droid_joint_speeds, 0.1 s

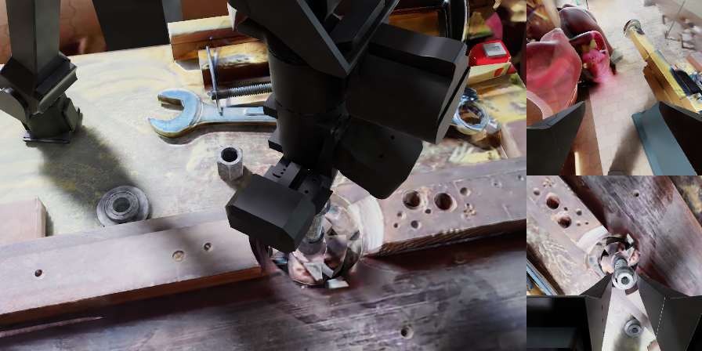R joints -27 114 113 -82 0 0, 360 -411 169, 12 -6 -99, -45 -89 0, 27. L joints -1 70 74 -44 -1 0, 355 227 270, 76 0 -65, 0 -100 0, 86. Camera 327 -672 614, -3 53 -85, 100 8 1

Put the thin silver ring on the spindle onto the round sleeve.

[-0.01, -0.01, -0.08, 0.07, 0.00, -0.01, 0.75, 0.00, 0.00, 0.00, 0.00, 0.00, 0.00, 0.00]
